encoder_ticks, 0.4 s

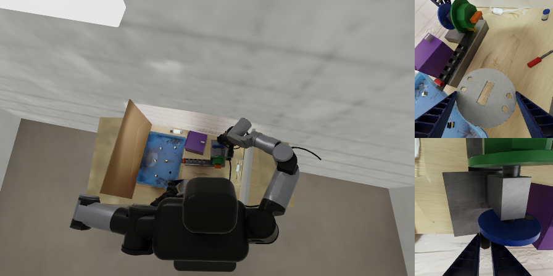R joints 94 -173 -86 -81 85 -52 -37, 433 -112 89, 0 16 -99, 2 99 16, 17. L joints -18 74 -95 -141 -55 46 32, 164 102 104, 54 -58 -61, -84 -41 -36, 92. Camera 66 -12 1362, 30 0 -95, 2 -100 1
3112,84,1073,1127,3019,1461,1632,17,1844,2894,967,441,1421,2576,2414,92

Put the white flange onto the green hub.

3112,84,1073,1127,3019,1461,1632,0,1753,2946,957,425,1435,2505,2540,60
